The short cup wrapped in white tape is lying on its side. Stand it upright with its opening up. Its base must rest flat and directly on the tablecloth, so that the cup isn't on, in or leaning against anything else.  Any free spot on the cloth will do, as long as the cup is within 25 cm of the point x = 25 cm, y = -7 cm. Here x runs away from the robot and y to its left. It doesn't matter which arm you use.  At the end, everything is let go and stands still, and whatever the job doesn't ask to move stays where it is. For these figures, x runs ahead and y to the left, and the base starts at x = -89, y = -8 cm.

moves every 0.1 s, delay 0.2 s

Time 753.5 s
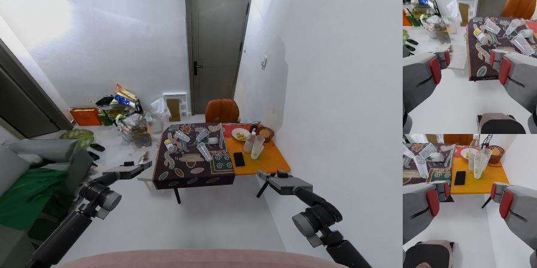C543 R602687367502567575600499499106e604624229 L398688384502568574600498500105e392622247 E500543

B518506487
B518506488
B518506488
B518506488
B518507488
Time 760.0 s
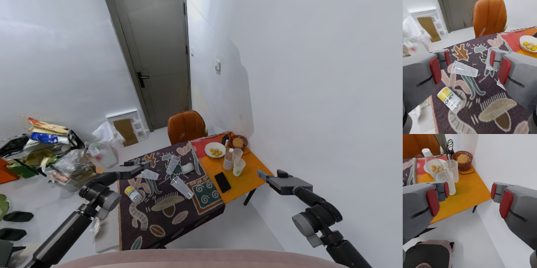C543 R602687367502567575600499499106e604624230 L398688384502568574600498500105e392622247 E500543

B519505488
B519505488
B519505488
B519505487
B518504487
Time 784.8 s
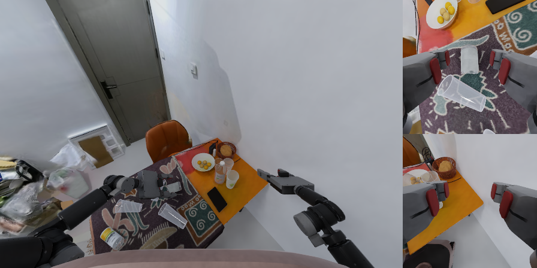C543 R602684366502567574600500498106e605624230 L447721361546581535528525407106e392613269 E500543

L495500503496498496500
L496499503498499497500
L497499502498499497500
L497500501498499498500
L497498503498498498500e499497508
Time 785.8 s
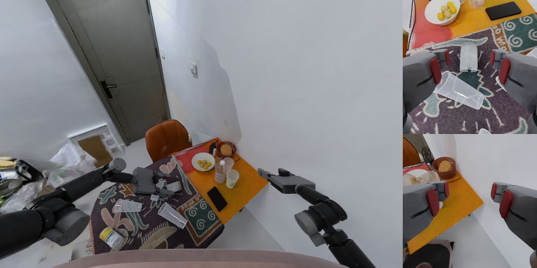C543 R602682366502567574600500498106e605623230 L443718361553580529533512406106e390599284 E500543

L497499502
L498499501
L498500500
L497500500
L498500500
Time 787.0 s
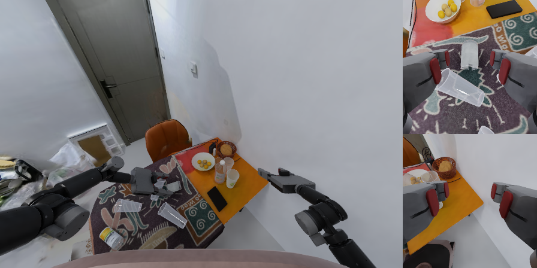C543 R602681366502567574600499498106e605625230 L442718361553580529533512406106e390599286 E500543

L505513503
L505513503
L505512503
L503508502
L502507502
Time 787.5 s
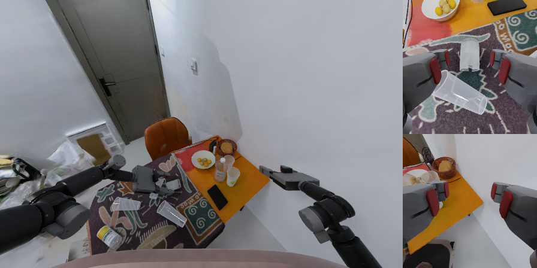C543 R602674366502567574600500498106e606624232 L444717363553580529533512406106e391597286 E500543

L503508502
L503509502
Re501513505 L503508501
L503508502
L503507502
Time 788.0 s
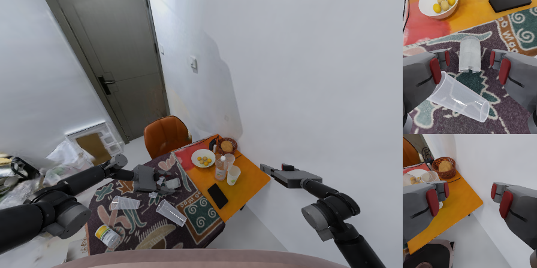C543 R602669366502567574600500498106e606623234 L445716364553580529533512406106e392596287 E500543

L503505502
L502506502
L502505501
L502506501
L502505501
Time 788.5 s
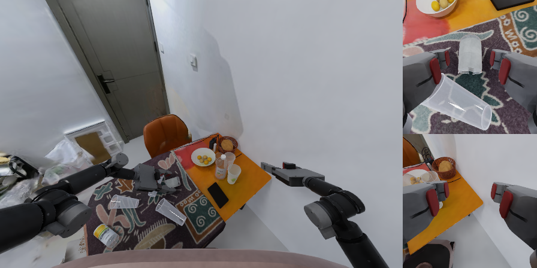C543 R602666366502567574600500498106e607624236 L446715365553580529533512406106e393596288 E500543

L501505500
L501505501
L501502501
L501502501
L501503500
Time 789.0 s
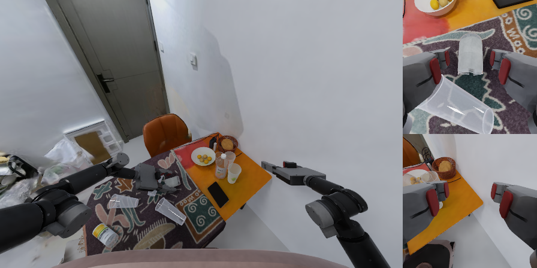C543 R602664366502567574600500498106e607624237 L447715365553580529533512406106e393596288 E500543

L501504500
L501503501
L500503501
L501504500
L501504500
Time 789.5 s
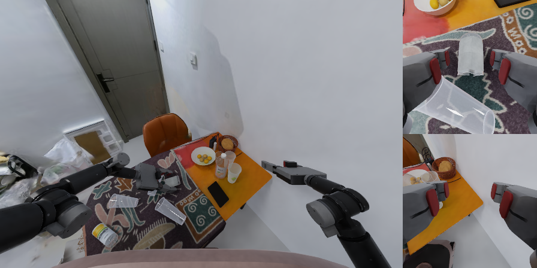C543 R602662366502567574600500498106e607624237 L448714366553580529533512406106e393595288 E500543

L501502501
L501503501
L501503500
L501504501
L501502501
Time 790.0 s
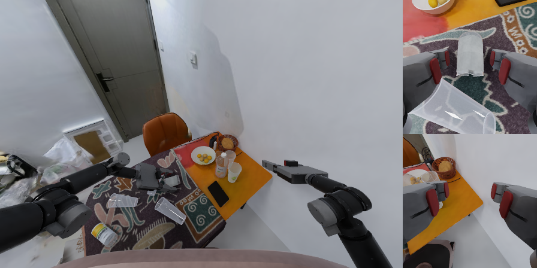C543 R602661366502567574600500498106e607623238 L448714366553580529533512406106e393595288 E500543

hold
hold
hold
L500501500500500500460
L500501500500500500460
L500501500500500500460
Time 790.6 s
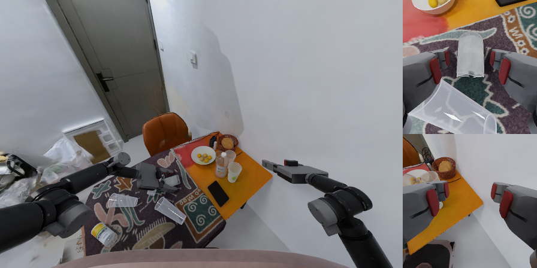C543 R602660366502567574600500498106e607624239 L448714366553580529533512406066e393595288 E500543

L500501500500500500460
L500500500500500500460
L500500500500500500475
L500500500500500500476
L500501500500500500476
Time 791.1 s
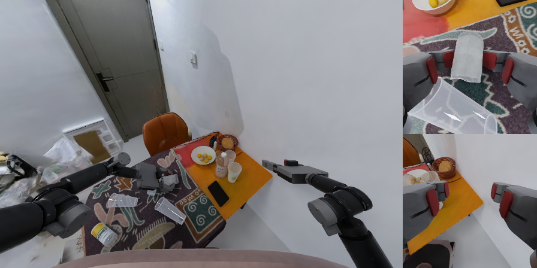C543 R602660366502567574600500498106e607623239 L448714366553580529533513406036e393595288 E500543

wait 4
L500498500
L500495500
L500491500
L499486500
L500485500501502502490
L500486500502503503490
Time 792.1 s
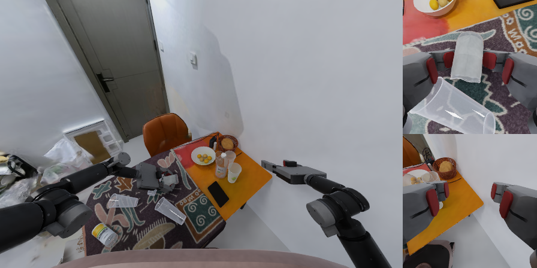C543 R601663367501566575600499499106e607623237 L448714366553580529533512406036e394595288 E500543

L501485499504505505490
L501485499505507507490
L501485498507510509490
L500487498507511510490
L501490498505506507490e480527470
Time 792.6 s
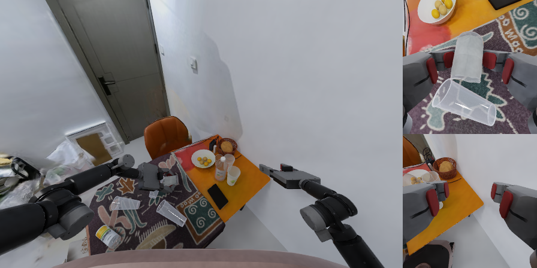C543 R601674367501566575600499499106e606625233 L448718366548583529520522405035e394599286 E500543

Re500503501 L502490498506507507490e472542464
L498493493509511511490e478534469
L500493495509512512490
L501496497509512512490
L501498498509512511490
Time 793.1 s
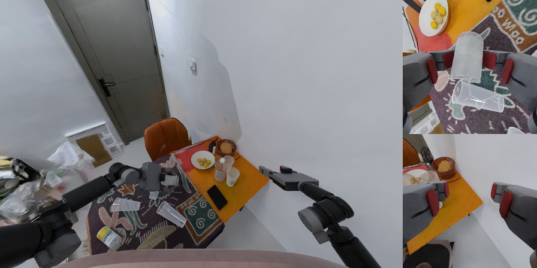C543 R602676366502567574600499498106e606624232 L449714366540586533501535406036e390607278 E500543

L501500497508512511490
L501501497508512511490
L501501498508512511490
L501502497508512511490
L501501497508512511490
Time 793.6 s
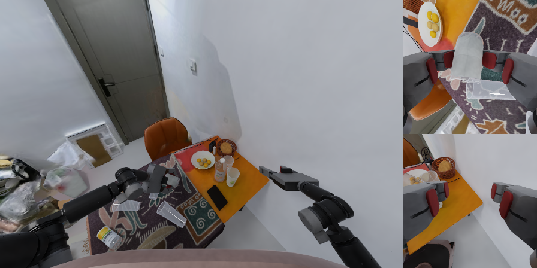C543 R602676366502567574600499498106e606624232 L449713365529587539473547416036e390611273 E500543

L501501497508511512490
L501501497508511511490
L502502497508512511490
L501502497508512511490e511510484
L502501497508512511490e512511481
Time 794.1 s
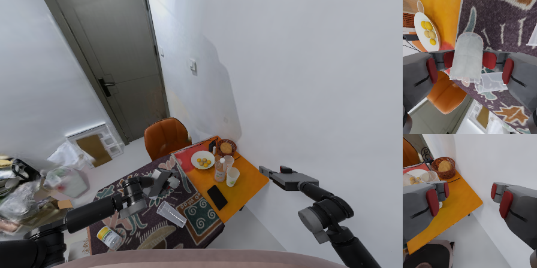C543 R602676366502567574600499498106e606624232 L449713365519585548444550434036e392614269 E500543

L501502496508511511490
L501502497508511511490
L501503497508512511490
L501504497508512511490e509508481
L500505497508512511490e511509479
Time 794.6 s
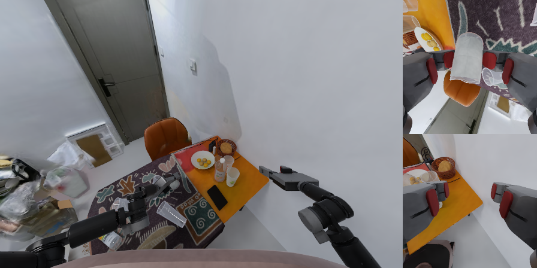C543 R602676366502567574600499498106e606624232 L450713364513581557424545454035e394618262 E500543

L500507496507510510490
L500507497507509510490
L501505498505507507490
L501504498504507506490
L500504499504507506490e507503488
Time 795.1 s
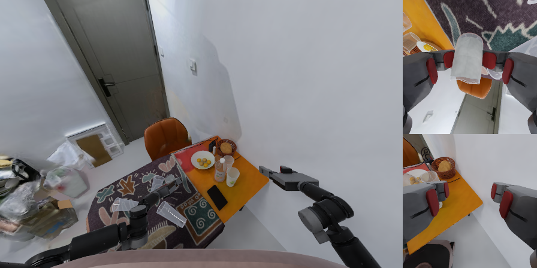C543 R602676366502567574600499498106e606624232 L449715363510575566409533476035e397621256 E500543

L500505498504506506490e509504486
L499505498504504505490
L500504499503504505490
L500504499503505504490
L501503499504505504490
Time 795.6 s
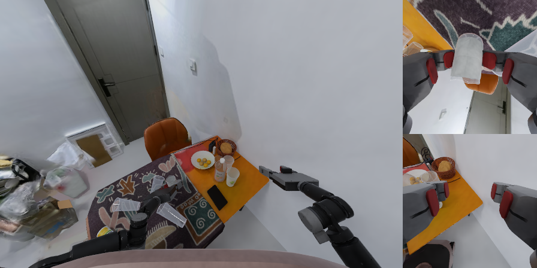C543 R602676366502567574600499498106e606624232 L449717362509571570404524489035e398622252 E500543

L499503499503505505490e503500496
L500503499503505505490
L499504499504504505490
L500504499504506506490
L501503499504507506490
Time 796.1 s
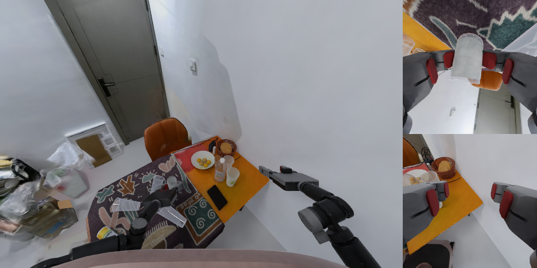C543 R602676366502567574600499498106e606624232 L450718362510567573401517498035e398623251 E500543

L500503499504506505490
L500503499505506506490
L500502499505507507490e502499500
L500501499504507506490e502500498
L499501500503504505490
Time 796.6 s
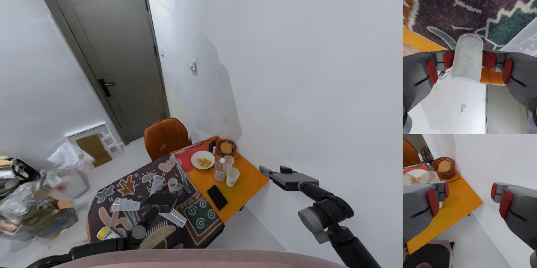C543 R602676366502567574600499498106e606624232 L450720361512562577401506511035e397622252 E500543

L500501500502502503490
L500501500
hold
hold
hold
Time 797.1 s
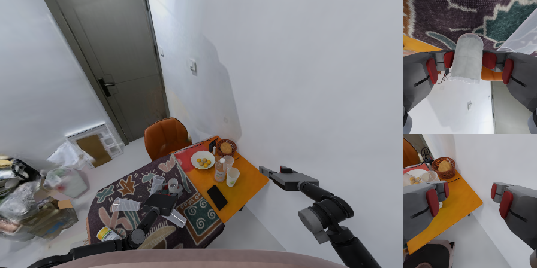C543 R602676366502567574600499498106e606624232 L450720361513560579401500516035e397622253 E500543

hold
L500504500499500497490
L501508500499500495490
L500510500499500495490
L500509501499500495490
L499509501500500497490
L500509501500501498490
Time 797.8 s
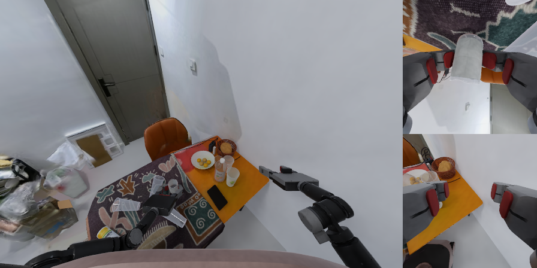C543 R602676366502567574600499498106e606624232 L450724361517560578402509515035e397621256 E500543

L501507500
L501504501e507499502
L501503500e506501499
L499502500
L499501500500500500540
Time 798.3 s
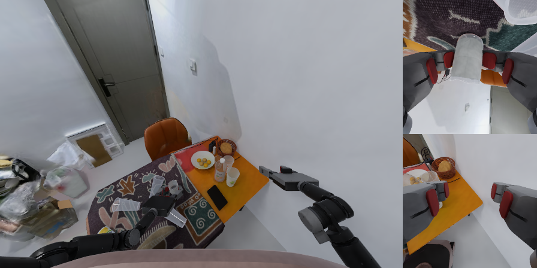C543 R602676366502567574600499498106e606624232 L450727361519560578402510517035e398620259 E500543

L499500500500500500540
L500500500500500500540
L500501500500499500540
L500501500500500500540
L500501500500500500518
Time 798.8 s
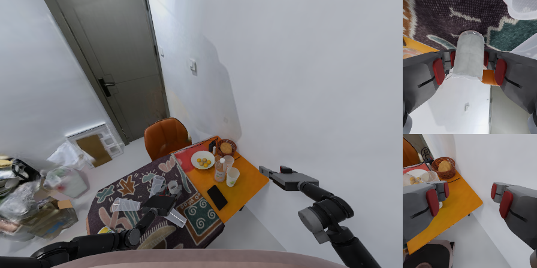C543 R602676366502567574600499498106e606624232 L451726361519559578402510516078e398620259 E500543

hold
hold
hold
hold
hold
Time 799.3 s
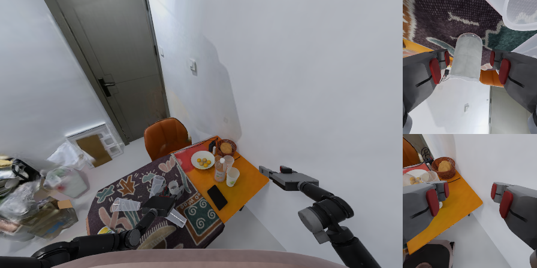C543 R602676366502567574600499498106e606624232 L450727361519560578402510516106e398620258 E500543

L500498498
L499495496
L498493493
L496492490
L497495493
L497495493
L497492492
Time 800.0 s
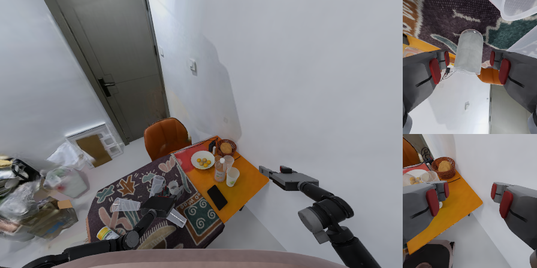C543 R602676366502567574600499498106e606624232 L450723358519559578402510516106e394622251 E500543

L498495493
L498495493
L498492492
L498495493
L498495493
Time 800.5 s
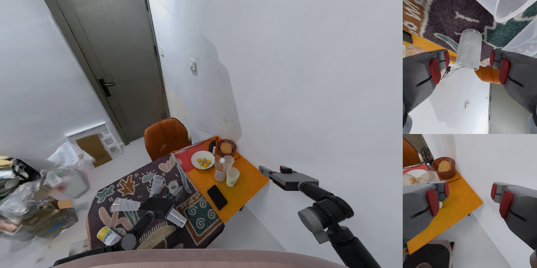C543 R602676366502567574600499498106e606624232 L449718355519559578402510516106e391624244 E500543

L497492492
L498495494
L498494493
L497491492
L497495493
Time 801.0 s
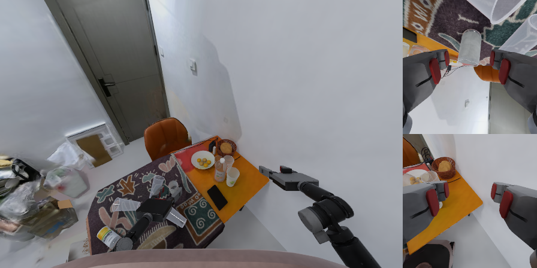C543 R602676366502567574600499498106e606624232 L449715351519559578402510516106e389624238 E500543

L498495493
L498492492
L498495494
L499496495
L499496495
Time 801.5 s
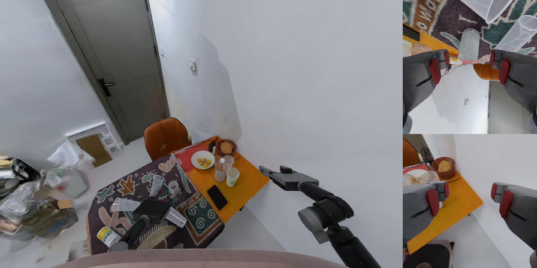C543 R602676366502567574600499498106e606624232 L447711348519560578402511516106e387624232 E500543

L500498496
hold
hold
hold
hold
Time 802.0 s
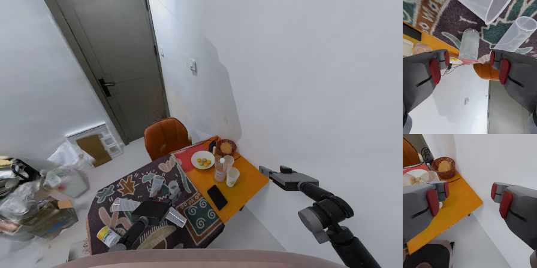C543 R602676366502567574600499498106e606624232 L447710347519560578402511516106e386624231 E500543

hold
hold
hold
hold
hold
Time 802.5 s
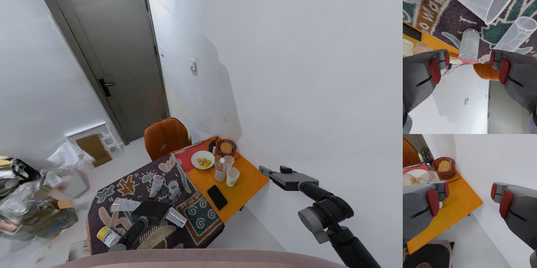C543 R602676366502567574600499498106e606624232 L447710347519560578402511516106e386624231 E500543

hold
hold
hold
hold
hold
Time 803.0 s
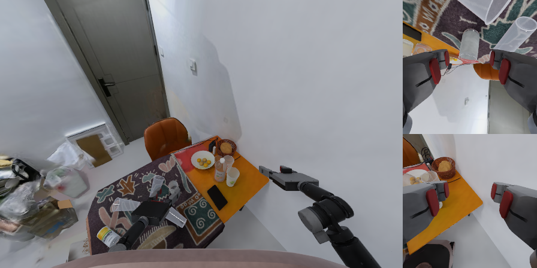C543 R602676366502567574600499498106e606624232 L447710347519560578402511516106e386624231 E500543

done
